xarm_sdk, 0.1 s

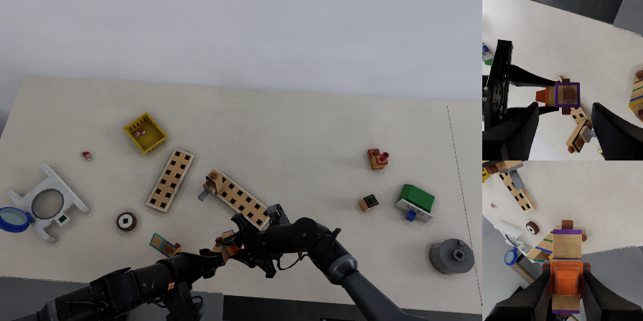R 190 -13 162, 2 72 -70, -66 -52 -55, 31. L 150 39 205, 31 -50 -81, -14 81 -56, 56. Camera 71 -36 966, 39 2 -92, 6 -100 0
right.set_servo_cartesian([190.0, -12.7, 161.8, -141.8, 27.4, -31.9])
right.set_gripper_position(260)
left.set_servo_cartesian([149.9, 38.6, 204.9, -145.0, 10.6, -162.7])
left.set_gripper_position(477)

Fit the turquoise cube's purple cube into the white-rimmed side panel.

right.set_servo_cartesian([189.9, -12.6, 164.9, -141.3, 27.5, -32.0])
right.set_gripper_position(0)
left.set_servo_cartesian([149.3, 38.9, 202.3, -145.9, 10.2, -162.6])
left.set_gripper_position(469)
